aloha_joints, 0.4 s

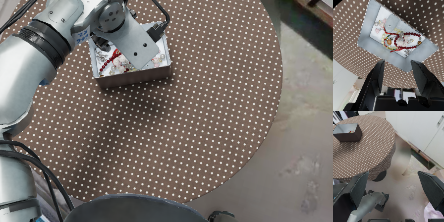R joints 20 -36 -72 -47 25 74 80, 156 -277 192, 75 35 -56, 36 -93 -10, 82. L joints -100 43 -96 42 -7 -18 -71, 379 139 110, 14 1 -99, -78 62 -11, 43. Camera 103 7 718, 25 4 -97, 16 -99 0
[-1.748, 0.752, -1.670, 0.730, -0.122, -0.316, -1.239, 0.53, 0.352, -0.623, -1.263, -0.828, 0.438, 1.295, 1.399, 1.00]

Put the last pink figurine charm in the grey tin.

[-1.755, 0.752, -1.664, 0.728, -0.136, -0.317, -1.259, 0.55, 0.352, -0.623, -1.263, -0.828, 0.438, 1.295, 1.399, 1.00]
